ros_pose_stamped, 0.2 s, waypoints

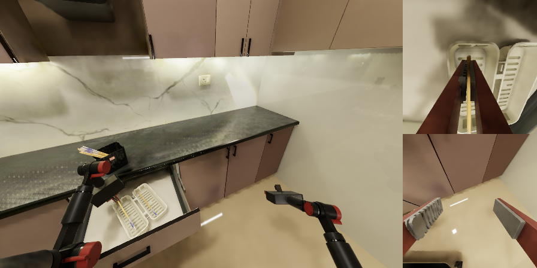R 605 -403 -131, 73 0 -69, 0 -100 1, 70. L 532 493 -101, 17 -2 -99, 75 -65 14, 3. Base. Camera 100 1 579, 86 3 -51, 2 -100 -2
right_pose: {position: {x: 0.6048, y: -0.4035, z: -0.1309}, orientation: {x: 0.918, y: 0.002, z: 0.396, w: 0.003}}
right_gripper: {position: 0.0700}
left_pose: {position: {x: 0.5325, y: 0.4930, z: -0.1008}, orientation: {x: 0.905, y: 0.418, z: 0.072, w: 0.044}}
left_gripper: {position: 0.0033}
base: {forward: 0.0000, left: 0.0000, turn_left: 0.000}

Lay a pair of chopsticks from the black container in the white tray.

right_pose: {position: {x: 0.6048, y: -0.4034, z: -0.1310}, orientation: {x: 0.919, y: 0.003, z: 0.395, w: 0.003}}
left_pose: {position: {x: 0.5352, y: 0.4919, z: -0.1164}, orientation: {x: 0.906, y: 0.414, z: 0.071, w: 0.048}}
left_gripper: {position: 0.0003}
base: {forward: -0.0001, left: 0.0001, turn_left: 0.000}
